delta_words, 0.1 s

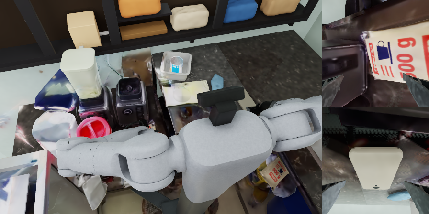R 461 877 630, -20 73 65, -96 0 -29, 81. L -97 1043 580, -8 80 60, 12 60 -79, 83. Camera 1168, 0 81 58, 100 0 0

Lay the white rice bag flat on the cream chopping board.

R right 0 tipaway 0 open 1 L right 14 down 10 near 2 tipaway 1 cw 1 tipleft 1
